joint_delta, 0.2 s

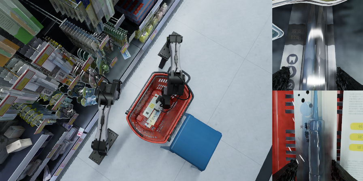R joints 121 175 75 30 5 30, -184 -61 94, -10 35 -93, 100 2 -10, 44. L joints -64 165 73 27 -44 -53, 283 79 193, 76 2 -65, 0 -100 -4, 59. Camera -89 173 1488, 11 -16 -98, -84 -55 0

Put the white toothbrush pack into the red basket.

R500500500500500500501 L500500500500500500491
